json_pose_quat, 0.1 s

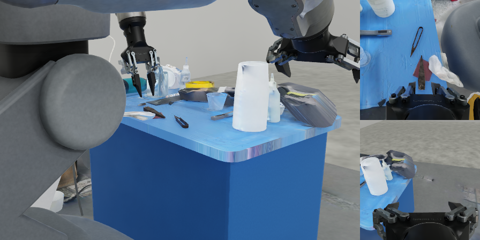R 299 -345 165, 79 18 -58, 23 -97 0, 103. L 383 164 54, -9 -36 -93, -97 25 0, 34. Camera -372 -649 295, 71 65 -27, 68 -74 0
{"right": {"position": [0.299, -0.345, 0.165], "rotation": [0.052, -0.882, -0.102, -0.456], "gripper": 0.103}, "left": {"position": [0.383, 0.164, 0.054], "rotation": [0.150, 0.602, -0.776, 0.115], "gripper": 0.034}}

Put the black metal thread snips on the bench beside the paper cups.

{"left": {"position": [0.387, 0.165, 0.063], "rotation": [0.146, 0.602, -0.776, 0.119], "gripper": 0.035}}
